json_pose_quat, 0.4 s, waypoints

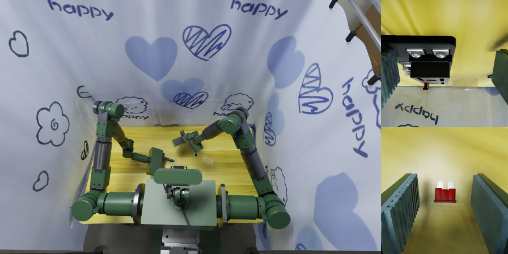R 451 24 36, 37 18 -91, 42 -91 -1, 38. L 280 86 22, 0 -80 -60, 100 0 -1, 66. Camera -158 -47 1252, 50 2 -86, 3 -100 -1
{"right": {"position": [0.451, 0.024, 0.036], "rotation": [0.049, -0.955, -0.209, -0.204], "gripper": 0.038}, "left": {"position": [0.280, 0.086, 0.022], "rotation": [0.314, 0.632, 0.633, -0.318], "gripper": 0.066}}

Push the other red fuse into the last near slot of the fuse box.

{"right": {"position": [0.445, 0.020, 0.040], "rotation": [0.097, -0.883, -0.204, -0.411]}, "left": {"position": [0.280, 0.087, 0.021]}}
